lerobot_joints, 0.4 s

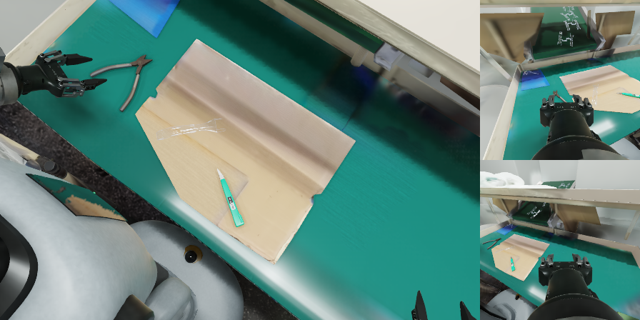R joints -145 50 106 122 53 -25 -47, 294 -450 285, 75 33 -57, 40 -92 0, 62. L joints 130 -70 -69 -136 -26 29 27, 299 327 142, 77 -22 -60, -29 -96 -2, 61. Camera 116 -206 961, 24 19 -95, 61 -79 0
{"right_j1.pos": -144.7, "right_j2.pos": 49.7, "right_j3.pos": 106.3, "right_j4.pos": 122.4, "right_j5.pos": 53.3, "right_j6.pos": -24.7, "right_j7.pos": -46.9, "right_grip.pos": 61, "left_j1.pos": 130.0, "left_j2.pos": -69.5, "left_j3.pos": -69.1, "left_j4.pos": -135.9, "left_j5.pos": -25.9, "left_j6.pos": 29.3, "left_j7.pos": 26.9, "left_grip.pos": 60}

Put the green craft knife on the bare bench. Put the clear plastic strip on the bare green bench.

{"right_j1.pos": -144.9, "right_j2.pos": 50.1, "right_j3.pos": 88.8, "right_j4.pos": 126.5, "right_j5.pos": 44.3, "right_j6.pos": -10.6, "right_j7.pos": -41.4, "right_grip.pos": 43, "left_j1.pos": 124.2, "left_j2.pos": -62.9, "left_j3.pos": -49.2, "left_j4.pos": -134.6, "left_j5.pos": -17.0, "left_j6.pos": 29.0, "left_j7.pos": 21.8, "left_grip.pos": 45}
